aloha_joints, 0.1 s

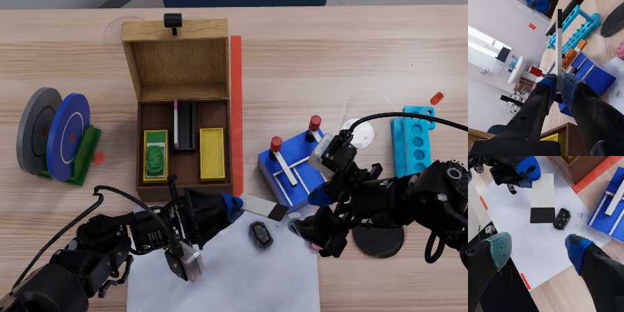R joints 26 59 -52 104 73 22 -45, 235 -84 164, 12 67 -73, 77 -53 -36, 50. L joints -20 -24 54 43 30 18 -65, 259 -1 117, 26 -97 1, -49 -14 -86, 3. Camera 29 10 901, 36 0 -93, -1 -100 0
[-0.342, -0.410, 0.944, 0.757, 0.516, 0.314, -1.138, 0.04, 0.450, 1.036, -0.899, 1.808, 1.273, 0.379, -0.792, 0.53]

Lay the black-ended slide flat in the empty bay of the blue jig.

[-0.359, -0.403, 0.954, 0.733, 0.529, 0.327, -1.161, 0.00, 0.449, 1.035, -0.898, 1.808, 1.273, 0.379, -0.793, 0.54]
